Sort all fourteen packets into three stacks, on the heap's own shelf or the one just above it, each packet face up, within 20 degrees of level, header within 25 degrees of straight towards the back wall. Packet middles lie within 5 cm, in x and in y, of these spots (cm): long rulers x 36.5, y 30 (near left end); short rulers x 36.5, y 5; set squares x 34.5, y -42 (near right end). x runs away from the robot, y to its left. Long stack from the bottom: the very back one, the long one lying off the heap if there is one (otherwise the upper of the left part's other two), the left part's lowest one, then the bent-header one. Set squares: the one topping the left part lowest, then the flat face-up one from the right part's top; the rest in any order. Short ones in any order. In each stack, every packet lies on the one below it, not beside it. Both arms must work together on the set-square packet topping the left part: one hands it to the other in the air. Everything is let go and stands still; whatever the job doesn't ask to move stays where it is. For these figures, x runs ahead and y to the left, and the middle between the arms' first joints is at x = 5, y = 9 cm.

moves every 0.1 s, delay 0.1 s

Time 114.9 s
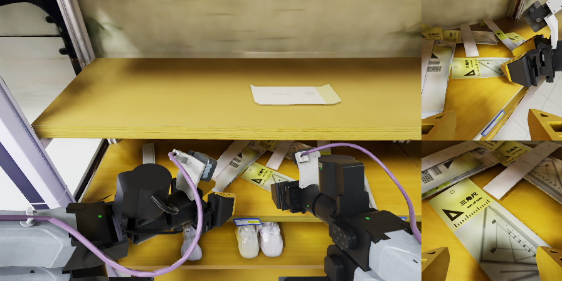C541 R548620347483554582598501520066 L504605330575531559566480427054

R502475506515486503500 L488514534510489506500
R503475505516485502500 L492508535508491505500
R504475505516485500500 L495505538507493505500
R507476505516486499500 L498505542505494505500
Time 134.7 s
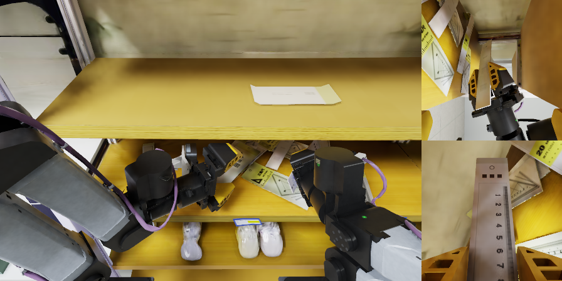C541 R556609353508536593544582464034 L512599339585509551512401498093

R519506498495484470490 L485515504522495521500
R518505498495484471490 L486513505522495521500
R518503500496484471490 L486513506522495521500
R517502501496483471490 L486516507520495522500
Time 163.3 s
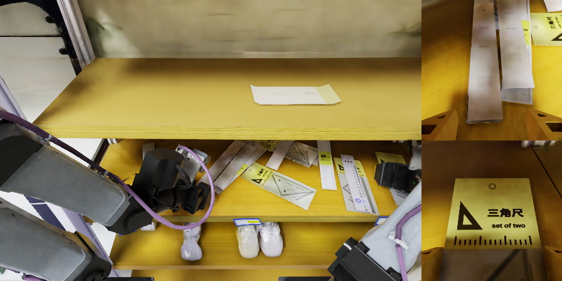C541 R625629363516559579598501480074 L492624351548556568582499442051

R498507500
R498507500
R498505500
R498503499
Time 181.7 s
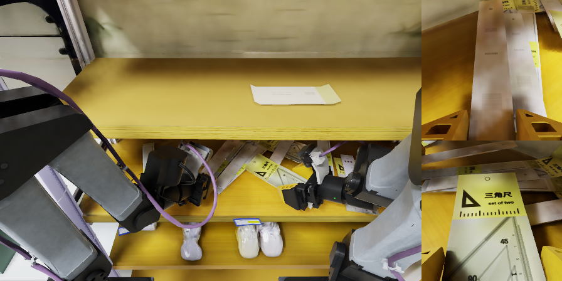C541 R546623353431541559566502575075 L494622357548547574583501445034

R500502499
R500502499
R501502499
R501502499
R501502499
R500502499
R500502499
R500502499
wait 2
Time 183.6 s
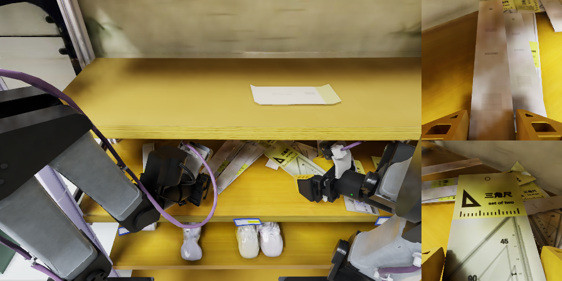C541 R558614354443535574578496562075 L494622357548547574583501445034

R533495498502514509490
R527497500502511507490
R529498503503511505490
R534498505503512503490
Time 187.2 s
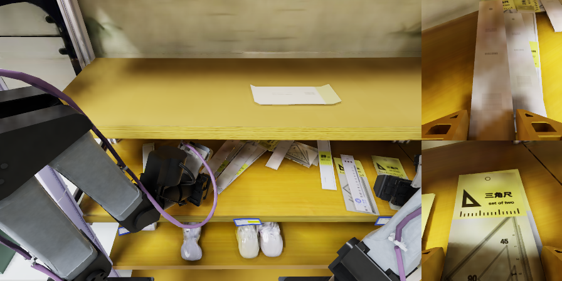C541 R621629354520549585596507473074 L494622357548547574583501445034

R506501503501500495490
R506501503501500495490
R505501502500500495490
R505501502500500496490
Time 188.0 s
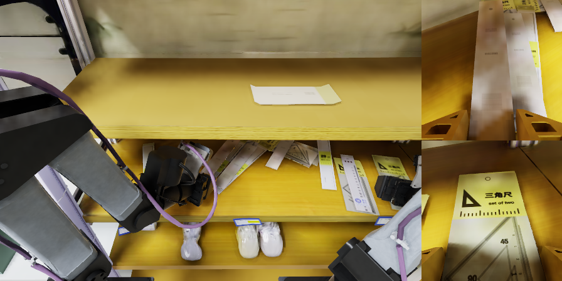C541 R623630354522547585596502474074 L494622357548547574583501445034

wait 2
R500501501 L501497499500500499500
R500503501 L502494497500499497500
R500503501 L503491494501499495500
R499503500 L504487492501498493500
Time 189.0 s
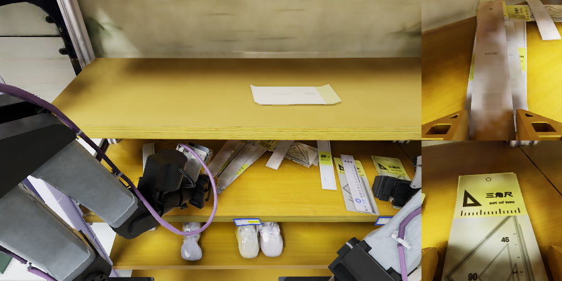C541 R623630355523547585596501474086 L496619354551543574584494446034

R499478499505500500500 L509482488493497479500
R499471499506500499500 L510484488491497477500
R497468499507499500500 L510488489488497477500
R494470498507499501500 L511489490486497476500
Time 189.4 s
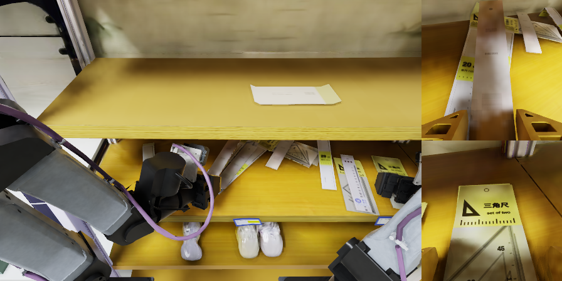C541 R624626355525544586596498473086 L498617350555540573583476450034

R488479498506499505481 L514487491485498474500
R482485497505500508481 L515487490484499474500
R473490497504501511490 L517486488483501473500
R466493496503501513500 L518485486483502473500
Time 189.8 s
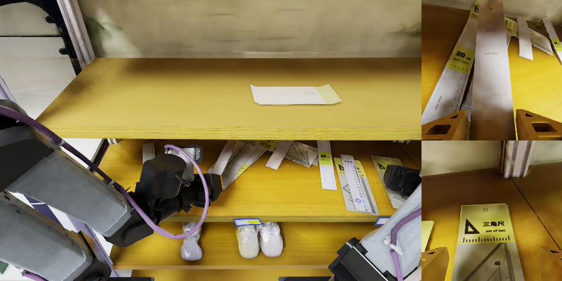C541 R624619356526539588596497473068 L499617349557540571581457460034

R461493497503502514500 L519483485483502472500
R459494497502504515500 L519481484483502472500
R456498495502505517500 L519478484484502471500
R454500493502506518500 L518476484485501471500
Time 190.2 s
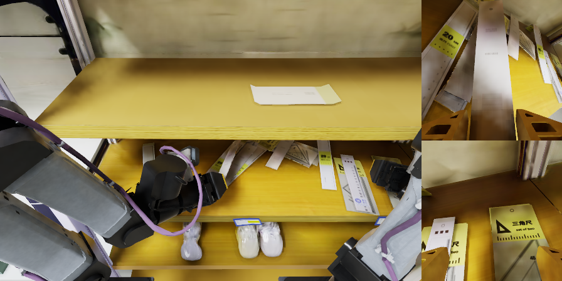C541 R612615356522538590596507473067 L502617345564539566568432474034

R454503491502507520500 L518474485485501472500
R454504491502508521500 L518473486486502473500
R466505491502508518500 L516474490489502477500
R467506491501508520500 L516475490489502478500
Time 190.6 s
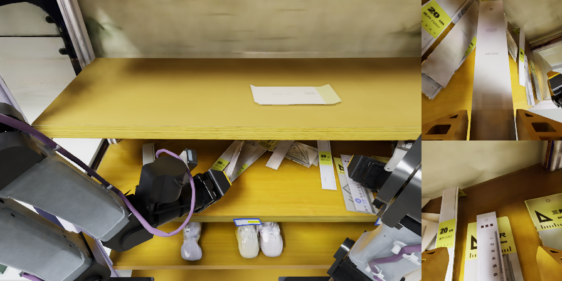C541 R597613356518537591594521473067 L506614342570535562553416488034

R465506491501508523500 L517475490488503478500
R467506491501507521500 L517475492491503480500
R466505491501507524500 L519472493489503478500
R466508491499508527500 L522470494487503476500
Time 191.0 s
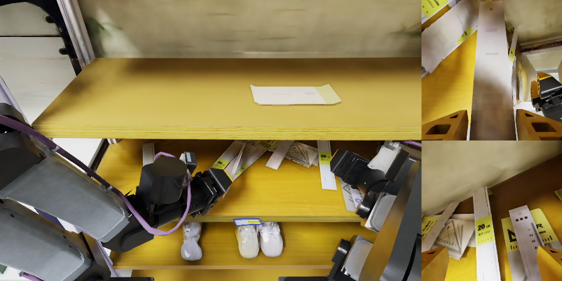C541 R585610356514534593590535473067 L508613341573533560541409500034

R474510491498507523500 L520472495490503480500
R474510491498508524500 L522471496490503479500
R471512490496508527500 L523472496488503478500
R476514491496507522500 L521474497491504482500
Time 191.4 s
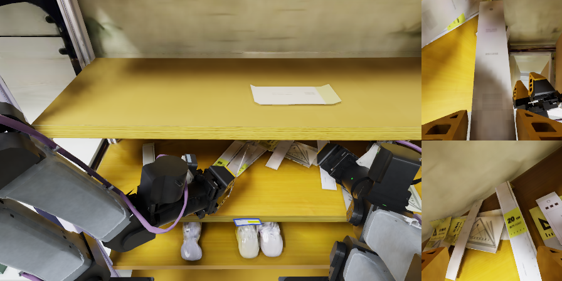C541 R574607356508533594581552474067 L510610340576529558527405513034

R477510491498508522500 L521474496489504481500
R477511492497509524500 L521473495487504479500
R481512493497508520500 L519476495489504482500
R481508493498509522500 L518477492488504481500
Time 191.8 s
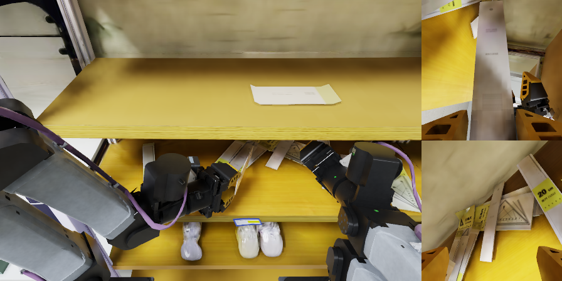C541 R562606356499534594570568476067 L513608339579527555514404526034

R480507494498510524500 L518477490486504480500
R471506493497508526500 L516478491489504482500
R471504493497509527500 L514479493494504486500
R477502492496511527500 L511481495498504490500
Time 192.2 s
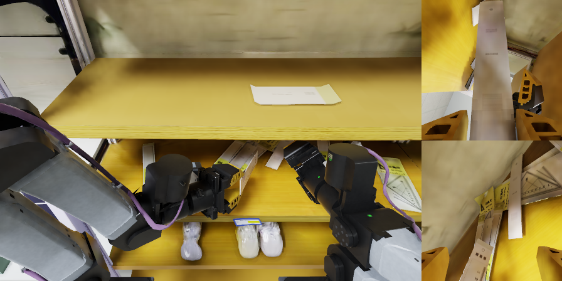C541 R549606354491534593554580476067 L515607338581524553502408539034

R479499492495511527500 L511482496500504492500
R492498496495512520500 L510483496501504493500
R493496497495511519500 L510483496502505494500
R493496496495510518500 L509485497502504495500
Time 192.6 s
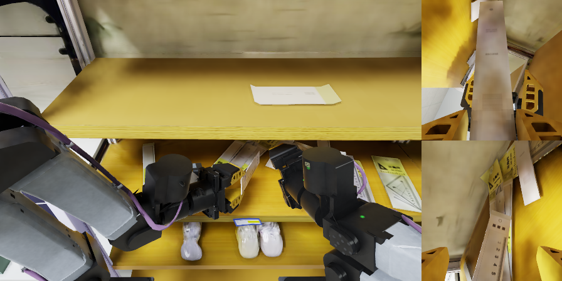C541 R539607351485537592535589470067 L516606337582522552499409541034

R489497495496508517500 L507487498502503496500
R494497497497507513500 L504492499502502497500
R498499498497507511500 L501496499
R498498498498507510500 L500498500
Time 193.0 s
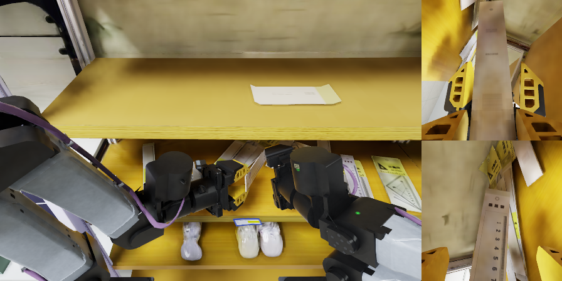C541 R534607350482539590522591465067 L518603337585518550496408539034

R496497497499505510500
R496497498499505509500 L499502501
R498496499499505509500 L499502501
R497496499499505508500 L499502501
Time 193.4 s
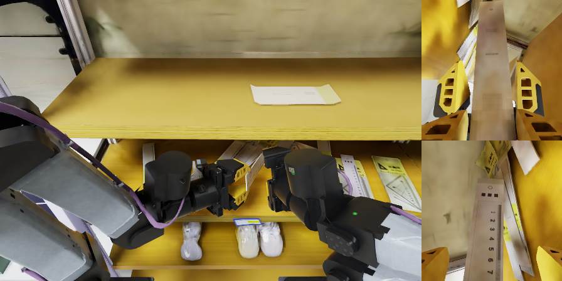C541 R532608348480540589515591462067 L518602336585517549496408539034

R496495499500505509500 L499502501
R498494500501505507500 L499502501
R502493502501505506500 L499502501
R504491504502505505500
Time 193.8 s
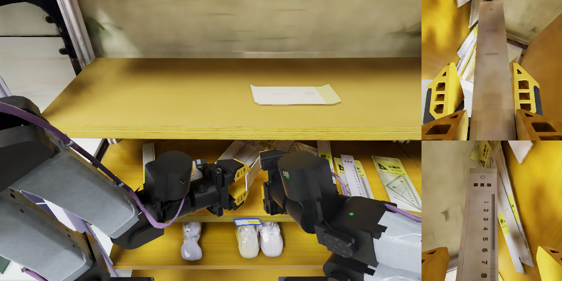C541 R529609347478542588510591459067 L518602336585517549496408539034

R504491504502504504500
R503491503503504503500
R503491503503503503500
R503492503502503503500
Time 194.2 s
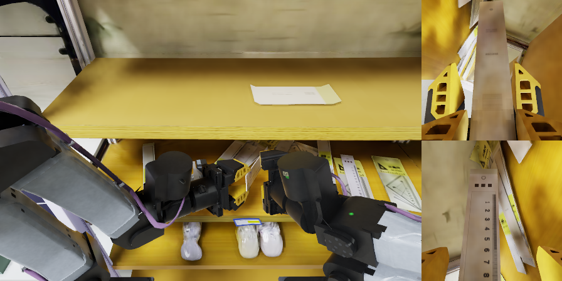C541 R530609347479542588508591459067 L518602336585517549496408539034

R502492503502503502500
R502495502
R502497501
hold
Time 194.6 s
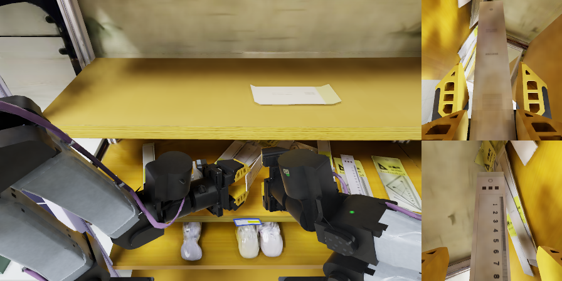C541 R530607348480540589506592460067 L518602336585517549496408539034

hold
hold
R500502499
hold
hold
R500502500
R500502500
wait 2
R496500500
R492499501500499501500
R493498502
R492499503
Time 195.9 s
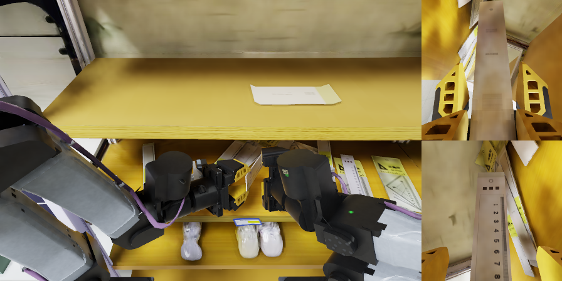C541 R530608348480540589506592460067 L518602336585517549496408539034

R492497504
R491497504
R490496505
R490495506
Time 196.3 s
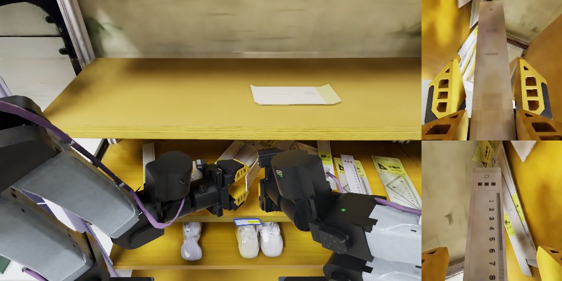C541 R528609349480541589506591459067 L518602336585517549496408539034

R490495505
R493494504
R495493503
R497494503
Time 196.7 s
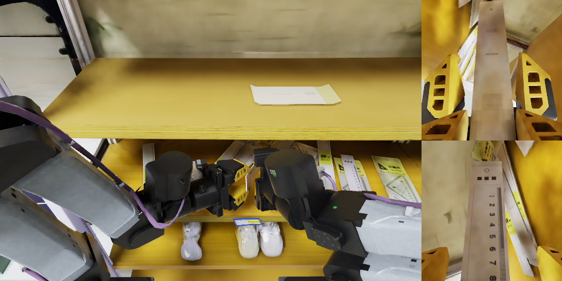C541 R526609349480541589506591459067 L518602336585517549496408539034

R497495502
R497496502
R498497501
R498499500500500500460
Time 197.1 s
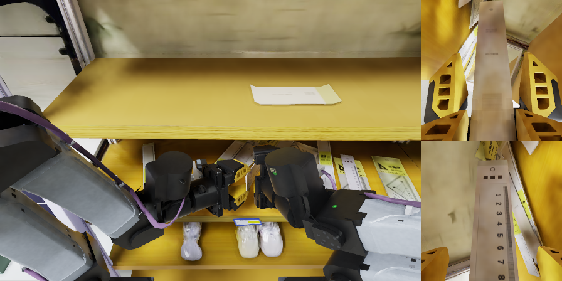C541 R526608350480539590505592461067 L518602336585517549496408539034

R499500500500500500460
R500501500499500500478
R500500500500500500493
R500500500500500500493
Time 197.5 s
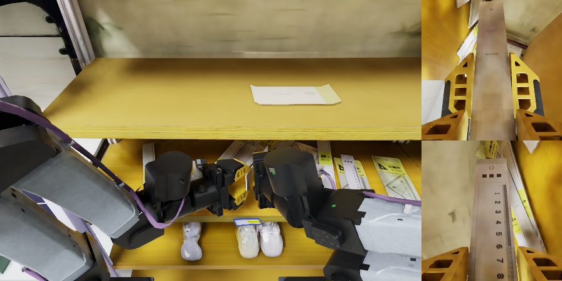C541 R525608350480539590505592461035 L518602337585517550496408539034

R500500500500500500493
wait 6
L500501499499500501522
L500501499499500501522
L500501500499500501514
hold
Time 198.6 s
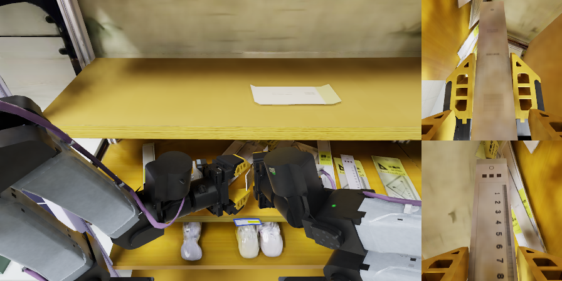C541 R525607350480539590505592461034 L518602337585517550496408539055

hold
hold
L500497500
L500496500
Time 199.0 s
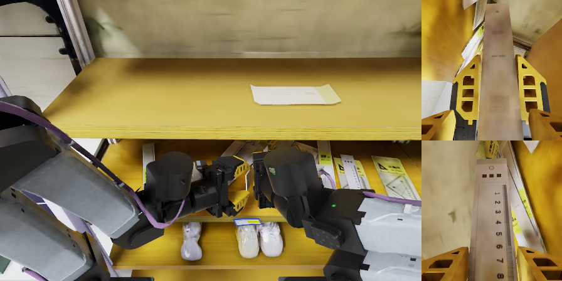C541 R525607350480539590505592461034 L518603336585519549498408540055

R504499498 L492498504
R509498496 L483501508
R521501500501499492490 L484506509506500504495
R531504503502497484490 L490509507513502509495
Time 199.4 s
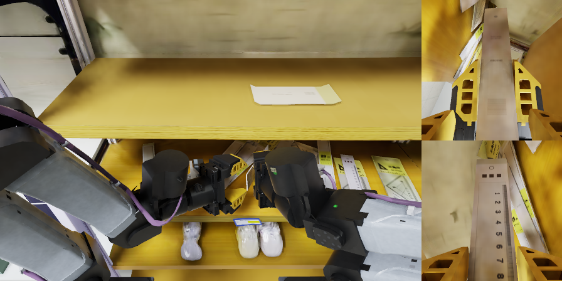C541 R526606350480538590503593462034 L516603338584519550497408540054

R538514503501495475490 L499508503518503513500
R535524499499492469490 L501510504521503515500
R532530495497489466490 L501509506522501516500
R530531494496488466490 L502507507524500517500
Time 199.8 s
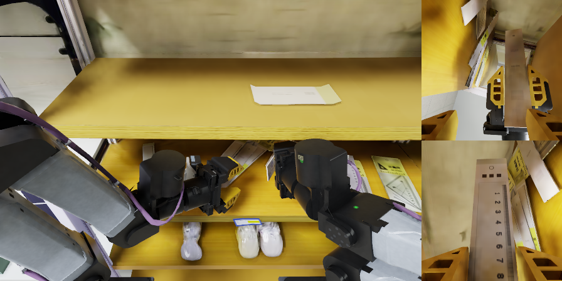C541 R540603354491533594516594469034 L514606339584522550509404527051

R528527494497488467490 L502502509524499516500
R525524494496487468490 L503502509524499517500
R523522494495487468490 L502502511524498517500
R522519494495487469490 L502504513524498519500
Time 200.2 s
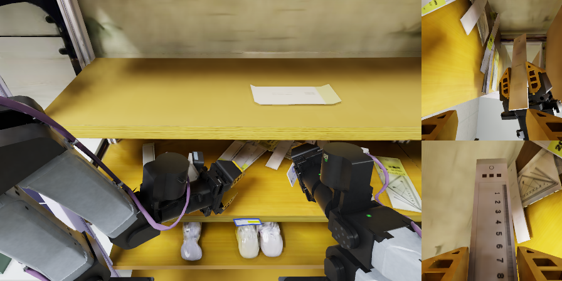C541 R554604355501532595542586471034 L514608339582524552524403506051

R521519494494487469490 L501506514523498520500
R520519494494487469490 L500506514523498520500
R518518496493486470490 L499507514522498521500
R517518497493486471490 L498508514522499521500
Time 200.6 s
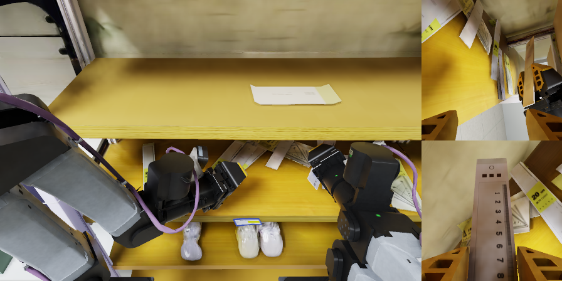C541 R567605354510533594565570469034 L514609341578526556540409486051

R518517498493486472490 L498508514521499522500
R519511500496485472490 L497508513521499522500
R520508499497485472490 L496507512521499522500
R521505499497484472490 L496507511520499522500
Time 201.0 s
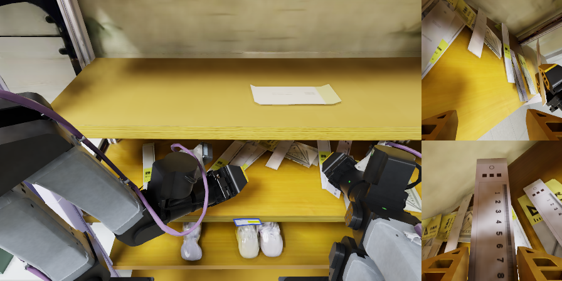C541 R578610353516540590580548464034 L513610343574529560555423469051

R520503499498484473490 L496506510520499522500
R519501500498484474490 L495505509520499522500
R517499505497484476490 L494504508520499522500
R517497510497484478490 L494503507521499523500
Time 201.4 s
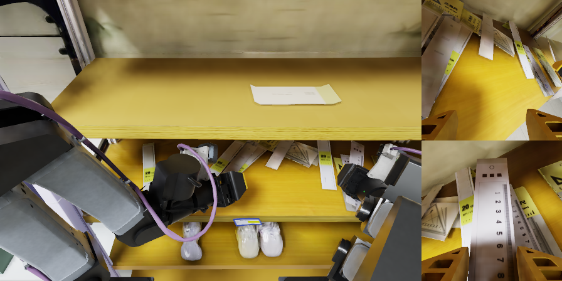C541 R588616350520546587590527465034 L512612344570533563568442455051

R514498515497484481490 L493503508520499523500
R512501516496486483490 L492503509519499523500
R507503515497487486490 L490506514517499524500
R505504514497489489490 L490509516515500525500
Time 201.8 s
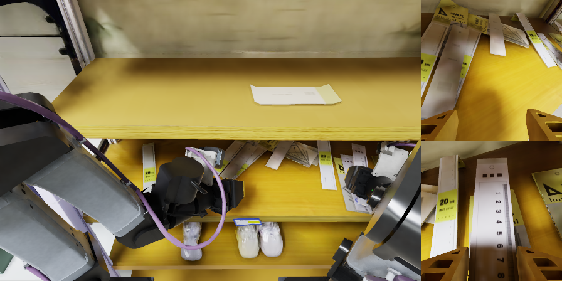C541 R594620353518551584595512472034 L510615345564537567577466446051

R503503511498492491490 L490513521511500524500
R501502509499493493490 L489518525508500524500
R499499506500495495490 L487522526504499521500
R498498504501496497490 L488523521501500518500
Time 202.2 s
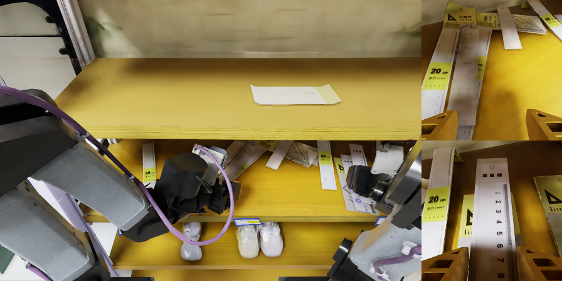C541 R596622356517554583597504477034 L507617349558543570580488441051

R497503503499496498490 L491520516500501514500
R496509502497496499490 L495517514499502511500
R496509502497496499490 L498513510499502507500
R496509501497497499490 L500508507499501504500
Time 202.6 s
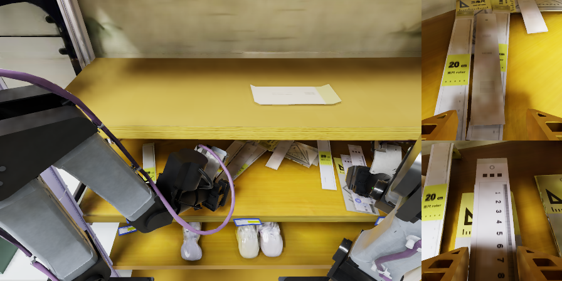C541 R596624356517555582597503478034 L504623353551550570581499441051

R497507502498497499490 L501505504
R497508502498497499490 L501504505
R497506502498497499490 L501503505
R497505502499497499490 L501503505
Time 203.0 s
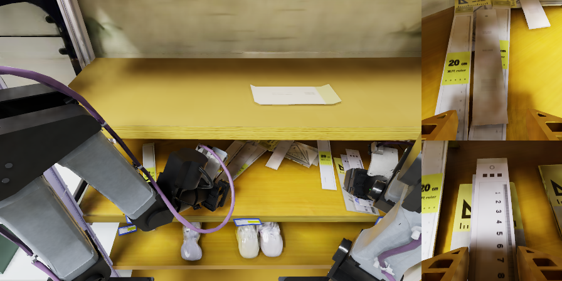C541 R596627356517559579597503478034 L504623354551551569580500440051

R497504502500497499490 L501503504
R497506501501497499490 L500502503
R496507501501497499490
R495505500501497499490
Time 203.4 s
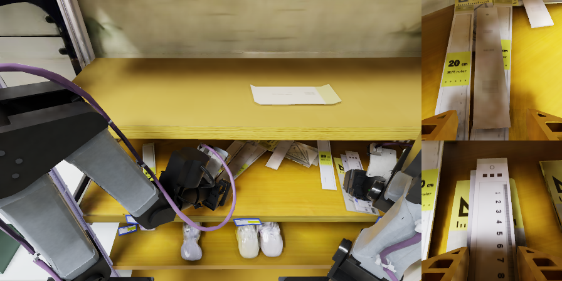C541 R597628357517559579597502477034 L504624355550552569580501441051

R494503499501497500490
R493503498501496500490
R493504498500496500490
R492504497500496501490
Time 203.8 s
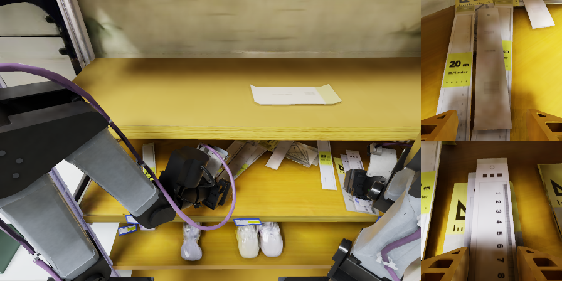C541 R597628357518558579597501477034 L504624355550552569581501441051

R492505497500497501490
R492505497500497501490
R492505497500497502490
R493503498500497502490
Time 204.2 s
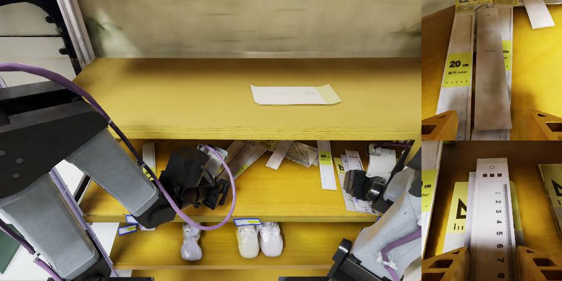C541 R597628357517558580598500479034 L504624355550552569581501441051

R496501499
R497501500
R498501500
hold
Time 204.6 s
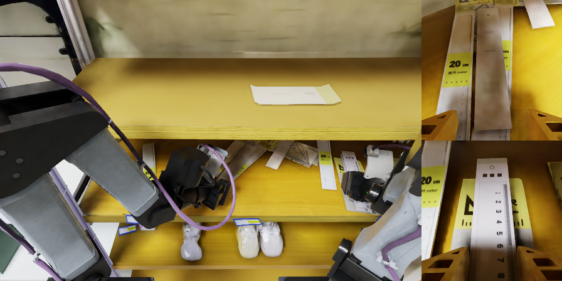C541 R595629357514558580598502481034 L504624355550552569581501441051

hold
hold
R500500499499501500514 L504501505
R500500499499501500512 L507501510
R501493499502501500508 L509503514500498500500
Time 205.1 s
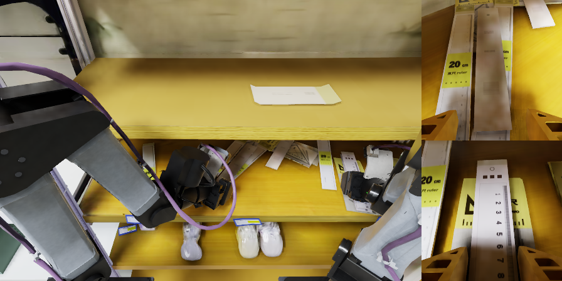C541 R595629357514558580598502481041 L504625356550552569581501441051

R501485499505501499500 L509504514
R501486499505501499500 L506503509
R500482500507501499500 L502503505
R501483499507501500500 L501501503502498498500
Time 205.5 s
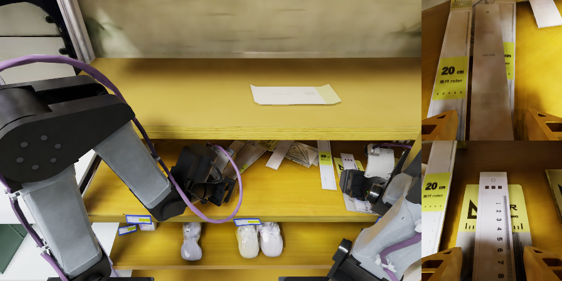C541 R595626357515555582598501482046 L507627359549555568581501441051

R501482500508501500500 L501500504503498498500
R502483501507501500500 L501497504503498497500
R501484501507501500500 L501495504503498497500
R501484501507501499500 L501497503503498497500
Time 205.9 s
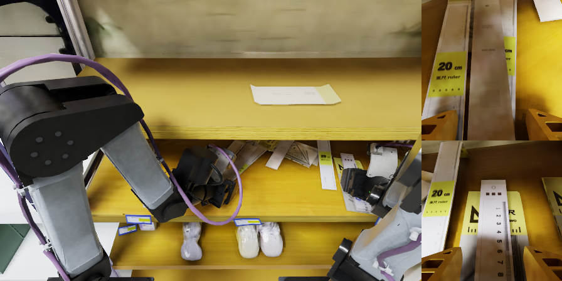C541 R595624356515552584598501482046 L507629359549555568581501441051

R502483501507501499500 L501497503503498497500
R502482501508501499500 L500498502502498498500
R503482501508501499500 L499499501502498498500
R502485501507501499500 L499500501
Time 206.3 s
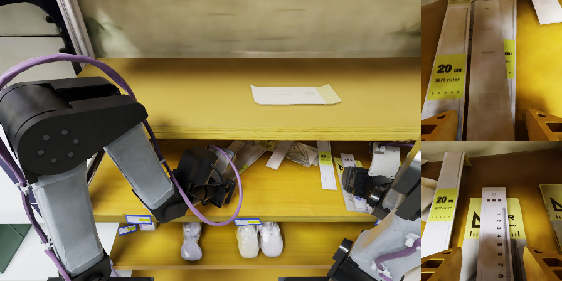C541 R595621356515548586598501482046 L507629359549554568581501441051

R502487502505501499500
R502489502504501499500
R502490501504501500500 L498499500
R502491501503501500500 L498500500
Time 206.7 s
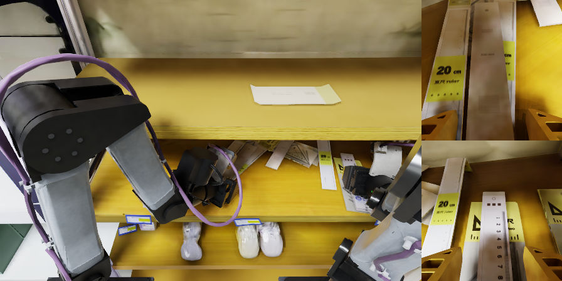C541 R595620356515546588598501482046 L508629359550553569581501441051

R502491501503501500500 L498500500
R502493501 L498500500
R501496501 L497500499
R501499500 L497500499
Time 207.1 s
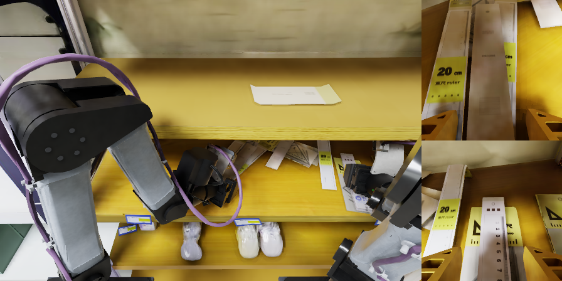C541 R595618357516544588598502482046 L508629360549552569581501442051

L497500499
hold
hold
hold
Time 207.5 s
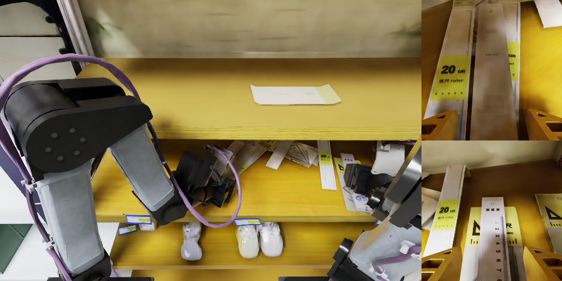C541 R595618356516544588598502481046 L507629360549552570582501443051

hold
hold
L500499499
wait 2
L500499500500500500477
L500499500500500500477
L500499500500501500488
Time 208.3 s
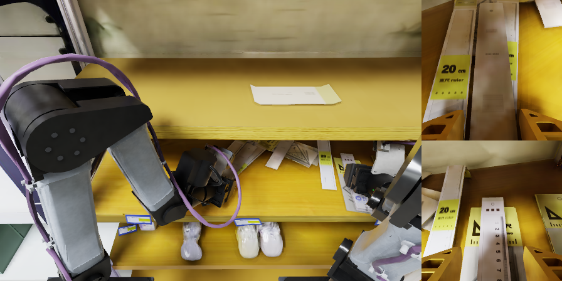C541 R595618356516544589598502481046 L507629360548552570582501443037

L500499500499501500494
L500499499499501501494
L502500498499501501494
L502500499500501500504
